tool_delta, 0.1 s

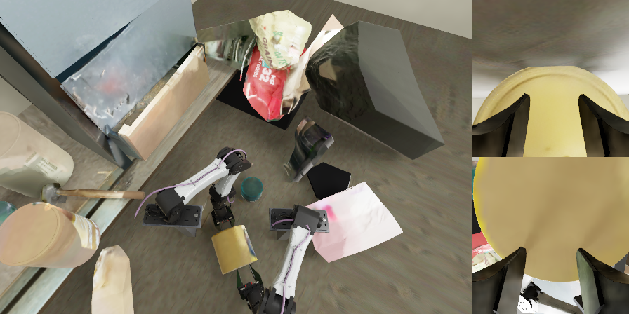R 25 1108 23, -31 54 78, -93 1 -37, 52. L -56 1195 208, 21 85 -49, 93 -3 36, 49. Camera 1234, -1 89 46, 100 1 0

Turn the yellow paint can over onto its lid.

R482503510498496501501 L491496508502498497499
